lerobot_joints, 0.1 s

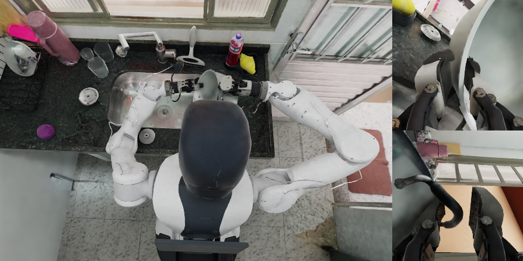R joints 57 -36 -57 -110 -71 26 -48, 386 -58 318, 5 100 6, -9 -6 99, 29. L joints 45 -65 -54 -71 -15 -44 -49, 494 18 124, 13 -99 10, -76 -3 65, 10. Camera -34 24 1074, 29 1 -96, 4 -100 0
{"right_j1.pos": 57.2, "right_j2.pos": -36.2, "right_j3.pos": -57.4, "right_j4.pos": -110.0, "right_j5.pos": -70.6, "right_j6.pos": 25.8, "right_j7.pos": -47.5, "right_grip.pos": 24, "left_j1.pos": 44.6, "left_j2.pos": -64.8, "left_j3.pos": -53.7, "left_j4.pos": -71.3, "left_j5.pos": -15.0, "left_j6.pos": -44.2, "left_j7.pos": -48.5, "left_grip.pos": 8}

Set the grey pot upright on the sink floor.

{"right_j1.pos": 57.4, "right_j2.pos": -35.5, "right_j3.pos": -57.6, "right_j4.pos": -109.7, "right_j5.pos": -70.8, "right_j6.pos": 25.8, "right_j7.pos": -48.6, "right_grip.pos": 23, "left_j1.pos": 44.6, "left_j2.pos": -64.7, "left_j3.pos": -53.8, "left_j4.pos": -71.2, "left_j5.pos": -15.0, "left_j6.pos": -43.9, "left_j7.pos": -48.4, "left_grip.pos": 0}
